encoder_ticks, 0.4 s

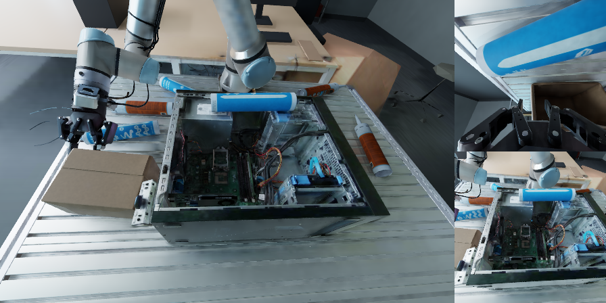R joints 12 -60 126 -179 -39 -60, 444 -445 67, 81 -8 -58, 10 99 0, 55. Camera 737 -123 486, -60 11 -80, 5 99 10
2187,1367,3480,14,1603,1360,55

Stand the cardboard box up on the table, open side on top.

2211,1411,3458,-43,1596,1397,36
